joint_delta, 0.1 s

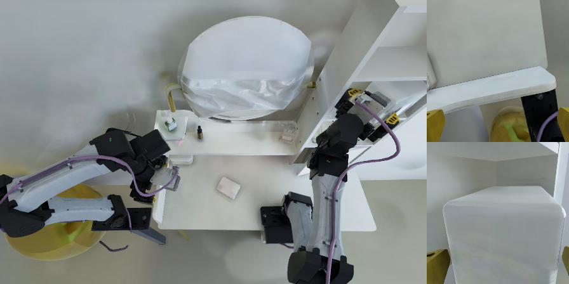R joints -17 38 39 10 38 -8, 215 -480 394, 57 -81 15, -82 -57 1, 93. L joints -60 64 64 -82 8 43, 72 142 190, -5 -19 -98, -97 23 0, 94. Camera -172 -37 878, 50 0 -87, -1 -100 -1

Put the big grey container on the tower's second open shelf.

R401458503416275548501 L500500500500500500501
